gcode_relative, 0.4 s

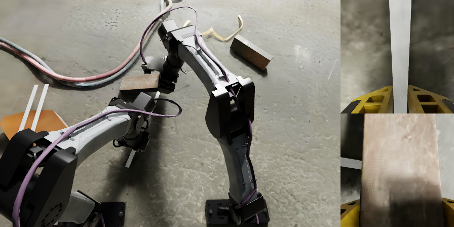R 456 2 84, 8 25 -96, 99 -12 5, 71. L 219 107 23, -3 2 -100, -32 -95 -1, 14. Camera 18 15 702, 43 -5 -90, -2 -100 4

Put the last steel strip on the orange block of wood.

T1 G91 G1 X0.0 Y0.0 Z0.0 A0.0 B0.0 C0.0 S51.5
T2 G91 G1 X-43.9 Y31.4 Z3.3 A-0.1 B-0.4 C-3.3 S0.0
